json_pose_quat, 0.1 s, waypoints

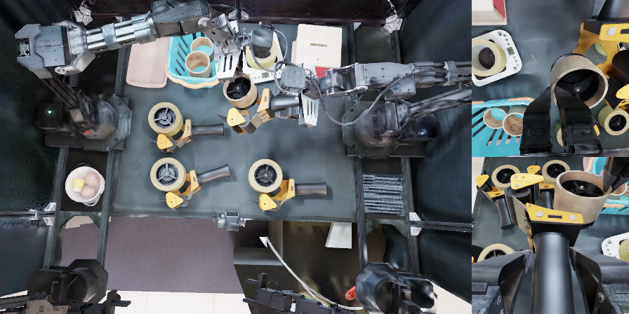R -9 -112 263, 0 66 -75, 100 -1 0, 44. L 82 -7 261, -9 -37 -92, -100 6 7, 4. Camera -280 -4 959, 18 0 -98, 3 -100 0
{"right": {"position": [-0.009, -0.112, 0.263], "rotation": [0.248, -0.665, -0.659, -0.249], "gripper": 0.044}, "left": {"position": [0.082, -0.007, 0.261], "rotation": [0.163, 0.678, -0.709, 0.106], "gripper": 0.004}}

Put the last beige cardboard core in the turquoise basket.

{"right": {"position": [-0.011, -0.113, 0.262], "rotation": [0.246, -0.665, -0.661, -0.245], "gripper": 0.034}, "left": {"position": [0.084, -0.006, 0.265], "rotation": [0.195, 0.672, -0.711, 0.075], "gripper": 0.000}}
